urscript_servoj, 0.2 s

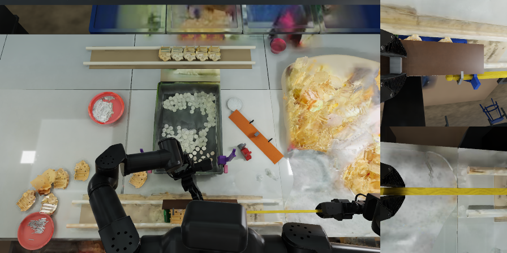R joints -45 -100 102 -86 -6 -28 31, 136 -543 89, -1 26 -97, 100 1 -1, 12. L joints -66 31 -102 -98 63 53 -43, 176 8 99, -65 -40 -65, -71 0 70, 26. Camera 74 59 1389, 35 0 -94, 0 -100 0
servoj([-0.7852, -1.7519, 1.7754, -1.5078, -0.0993, -0.4837, 0.5417]) # right
rq_move(226) # right
servoj([-1.1441, 0.5360, -1.7739, -1.7075, 1.0970, 0.9193, -0.7571]) # left
rq_move(192) # left

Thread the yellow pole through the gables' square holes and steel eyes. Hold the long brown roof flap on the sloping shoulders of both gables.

servoj([-0.7852, -1.7533, 1.7752, -1.5119, -0.0976, -0.4803, 0.5399]) # right
rq_move(255) # right
rq_move(255) # left
